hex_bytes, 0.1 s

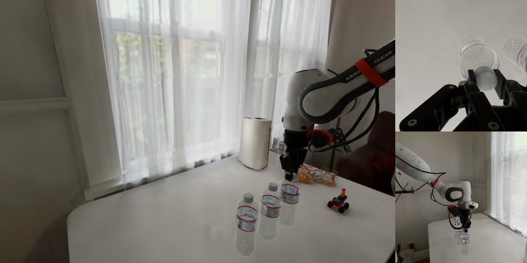R 318 345 589, 0 100 -3, -81 -2 -59, 27. Camera 536, 0 29 96, 100 1 0

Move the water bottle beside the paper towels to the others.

8018058038007F87FCFF8
